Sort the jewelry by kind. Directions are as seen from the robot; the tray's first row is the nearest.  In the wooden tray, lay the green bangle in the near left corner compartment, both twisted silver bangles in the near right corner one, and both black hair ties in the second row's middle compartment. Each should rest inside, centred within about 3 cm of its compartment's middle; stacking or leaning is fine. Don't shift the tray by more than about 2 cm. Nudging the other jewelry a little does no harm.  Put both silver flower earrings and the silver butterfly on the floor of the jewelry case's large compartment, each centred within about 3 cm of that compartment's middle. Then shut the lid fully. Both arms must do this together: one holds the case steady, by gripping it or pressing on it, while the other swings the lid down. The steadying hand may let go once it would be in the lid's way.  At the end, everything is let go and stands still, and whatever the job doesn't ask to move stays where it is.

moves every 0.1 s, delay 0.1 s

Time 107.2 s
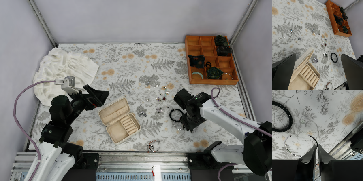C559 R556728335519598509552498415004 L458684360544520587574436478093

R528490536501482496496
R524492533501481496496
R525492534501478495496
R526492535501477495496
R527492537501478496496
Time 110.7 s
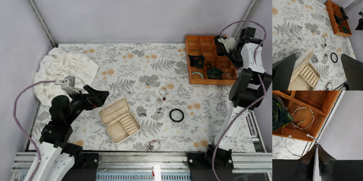C559 R630716417517592535584468543004 L458684360544520587574436478093

R509511520502487502497
R506513516502490503497
R502516510502494504497
R500516509503496504497
R499518509504497504497
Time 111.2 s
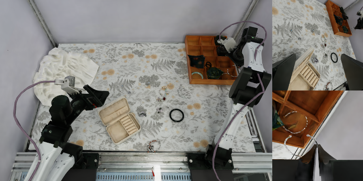C559 R634719421514592536578467553004 L458684360544520587574436478093

R499522509504498504497
R499526508504498504497
R499525509504499504497
R498523510505499504497
R496522510505499504497
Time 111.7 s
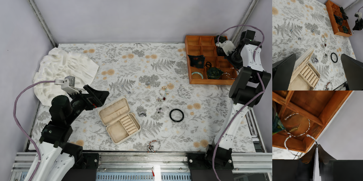C559 R633724421514593535578468554004 L458684360544520587574436478093

R494523510505499504497
R492522510505499504497
R493522508504499504497
R493522506503499504497
R493522504503499504497
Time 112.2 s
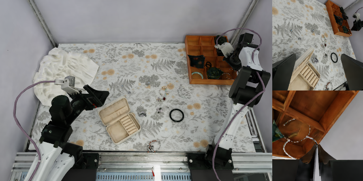C559 R633729422514592537577467554003 L458684360544520587574436478093

R493520503502500504497
R493521502502500505498
R494520502502500505498
R493522501501499505498
R494520501501500505498
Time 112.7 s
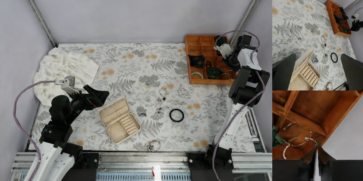C559 R633731422514591538577466554003 L458684360544520587574436478093

R494518501501500505498
R494517501501500505514
R494517501501500505510
R494517501501500505508
R496514503502500504500
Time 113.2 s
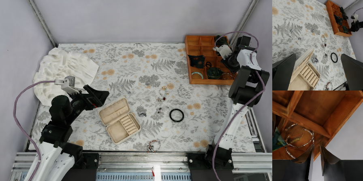C559 R632733422513592537577467554013 L458684360544520587574436478093

R496511503502500504500
R497508504502500503500
R498503504502500502500
R499500503
hold
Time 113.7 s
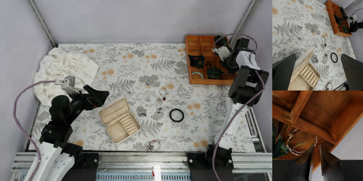C559 R631736422511592538578468554012 L458684360544520587574436478093

hold
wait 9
R501485499 L510500500499504505500
R501471499 L520501501498509509500
R501457499 L531500501496514515495
R502442503 L534499503496515518495
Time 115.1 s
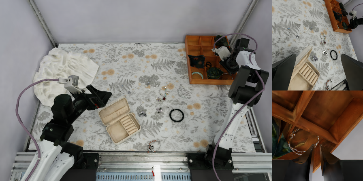C559 R631735422509592537578470554012 L463684359549523584574438474092

R502450503 L522499503498510515495
R489459492500499502506 L520500502499509516500
R476468481498498505506 L520504501498510517500
R476470481498498505505 L517499501499508514500
R467468479500496507510 L519498502500509514494
